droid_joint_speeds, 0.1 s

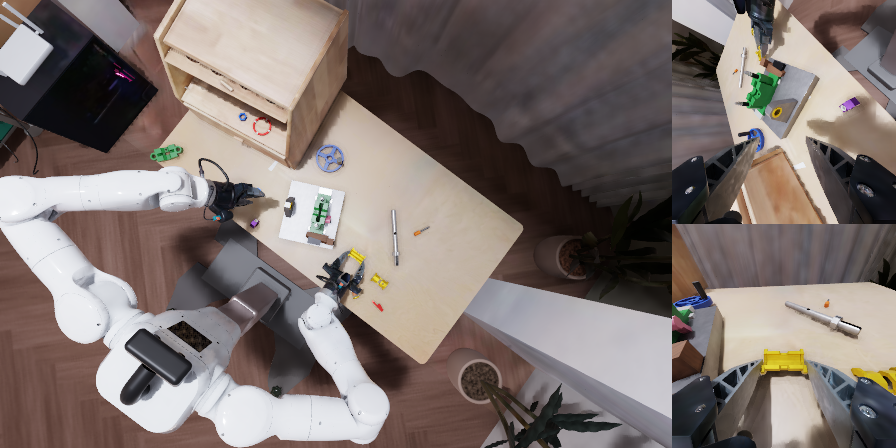R joints -27 -29 -34 -112 79 -33 -53, 415 -230 20, 87 2 -49, -1 -100 -6, 54. L joints -18 -16 39 -122 -4 2 -30, 393 138 165, 37 -51 -78, -66 44 -60, 57. Camera 429 -148 1280, 4 3 -100, 58 -81 0

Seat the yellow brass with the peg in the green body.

[0.00, 0.00, 0.00, 0.01, 0.00, 0.00, 0.01, 0.85, 0.00, 0.00, 0.00, 0.00, 0.00, 0.00, 0.00, 0.33]
